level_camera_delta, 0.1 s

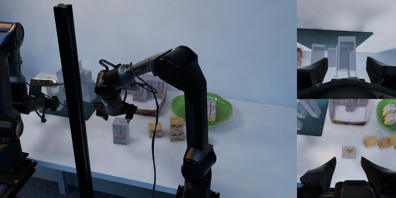R -104 682 1004, 7 87 49, 99 1 -17, 69. L -393 728 1180, 13 49 86, -99 1 15, 71. Camera 803, 0 52 86, 100 0 0

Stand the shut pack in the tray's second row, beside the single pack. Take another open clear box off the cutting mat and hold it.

R504518510500500500501 L504520516497500501501
